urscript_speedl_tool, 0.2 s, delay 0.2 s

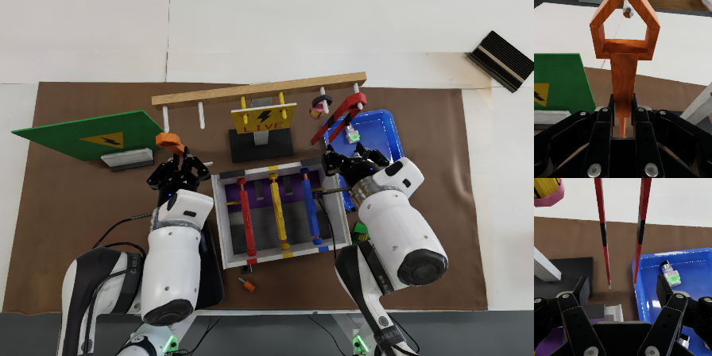R 207 595 166, -7 69 72, 100 2 8, 71. L -189 565 140, -15 52 84, 98 -2 19, 20. Camera 866, 2 99 15, 100 -2 0

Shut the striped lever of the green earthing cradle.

speedl(in_tool([-0.001, 0.002, -0.001, 0.00, 0.00, 0.00]), a=5) # right
rq_move(47) # right
speedl(in_tool([0.008, -0.002, 0.013, 0.00, 0.00, 0.00]), a=5) # left
rq_move(254) # left
